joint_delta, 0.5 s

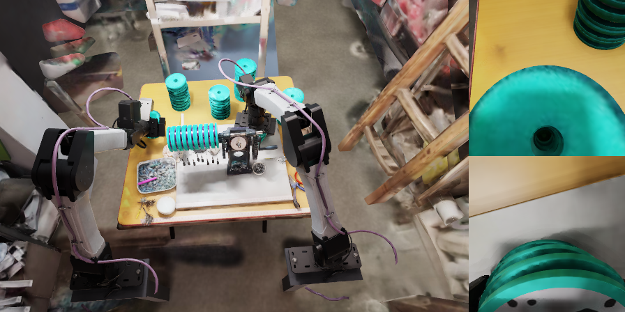R joints 20 138 114 -62 3 34, 454 -156 34, 8 -3 -100, -25 -97 1, 90. L joints -9 119 66 11 0 0, 517 223 49, 73 -13 -67, -17 -99 0, 90. Camera -129 -49 878, 50 -3 -87, -7 -100 -1

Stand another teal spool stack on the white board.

R505497489521511509465 L502503505501502501464
